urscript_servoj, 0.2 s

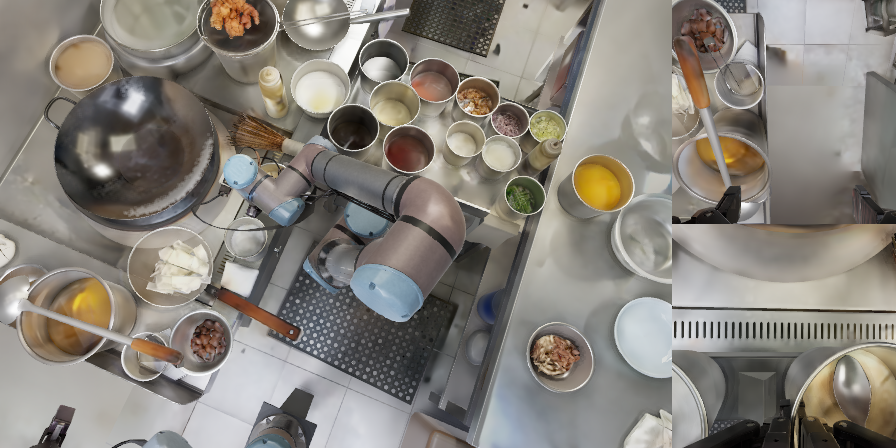R joints 74 -110 147 -129 -94 164, 297 -279 100, 0 -8 -100, 0 -100 8, 6. L joints 71 -125 112 -103 -82 -15, 381 365 443, 47 -1 -88, 1 100 -1, 88. Camera -41 1 1338, 9 -23 -97, -93 -38 0
servoj([1.2871, -1.9163, 2.5649, -2.2555, -1.6472, 2.8651]) # right
rq_move(238) # right
servoj([1.2458, -2.1873, 1.9616, -1.8062, -1.4262, -0.2703]) # left
rq_move(0) # left

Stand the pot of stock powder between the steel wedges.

servoj([1.2860, -1.9244, 2.5598, -2.2427, -1.6472, 2.8641]) # right
rq_move(157) # right
